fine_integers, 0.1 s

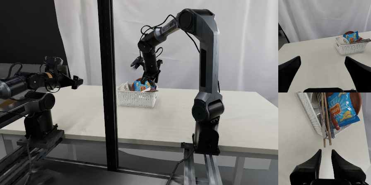R 321 -95 157, 47 -11 -87, 76 -45 47, 22. L 182 262 194, 96 -18 -22, -20 -98 -9, 100. Camera -616 -167 413, 94 14 -31, 15 -99 0
32144,-9528,15709,23542,14092,5152,2185,18159,26185,19408,23885,-3279,19256,9980

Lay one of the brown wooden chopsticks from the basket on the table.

32733,-8582,14719,22777,14692,3825,2047,18159,26184,19409,23885,-3279,19257,9980
